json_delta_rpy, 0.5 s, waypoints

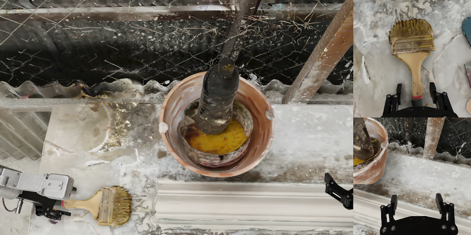R 462 -326 199, 79 20 -58, 26 -97 1, 71. L 447 250 37, -6 -50 -86, -99 11 0, 50. Camera 298 -3 856, 40 0 -92, 0 -100 0

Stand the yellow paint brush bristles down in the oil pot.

{"left": {"position": {"x": -1.2, "y": -7.3, "z": -15.2}, "rotation": {"roll": 0.0, "pitch": 0.0, "yaw": 0.4}, "grip": 0.72}}
